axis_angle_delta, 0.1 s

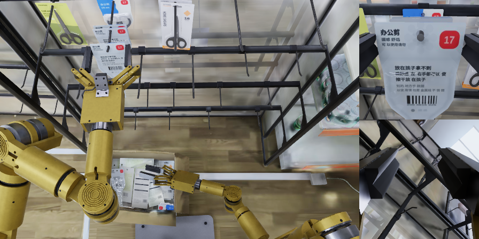R 330 97 598, 32 93 -19, -61 35 71, 43. L 513 111 1244, 98 0 -18, 0 -100 0, 83. Camera 68 -50 1909, 35 -1 -94, -5 -100 -1

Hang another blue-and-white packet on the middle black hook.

right gripper: 4.5
left position: 0.0 0.0 0.0; gripper: 7.0
